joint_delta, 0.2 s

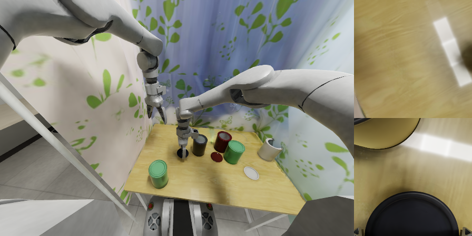R joints 23 -7 -126 -78 -123 46 -37, 347 -19 61, -1 0 -100, -99 -10 1, 84. L joints -56 2 154 -59 -133 70 -22, 417 149 304, 0 0 -100, -50 -87 0, 119. Base. Camera -114 26 696, 81 -1 -58, -1 -100 0

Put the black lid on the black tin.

R562478514445519525480476 B500500500
